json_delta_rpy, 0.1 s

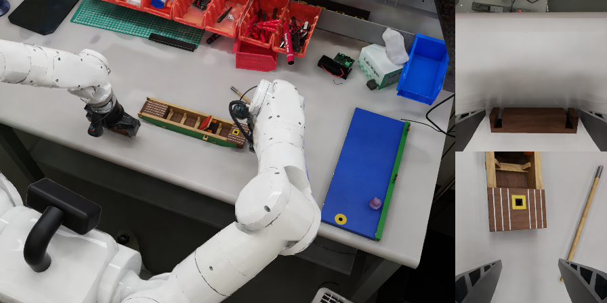R 560 -134 87, 28 24 -93, 94 11 32, 50. L 421 241 13, 12 2 -99, -13 99 0, 82. Camera -101 -397 1181, 45 24 -86, 48 -88 0

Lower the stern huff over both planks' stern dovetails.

{"right": {"grip": 0.59}, "left": {"position": {"x": -0.4, "y": 0.0, "z": 0.3}, "grip": 1.00}}
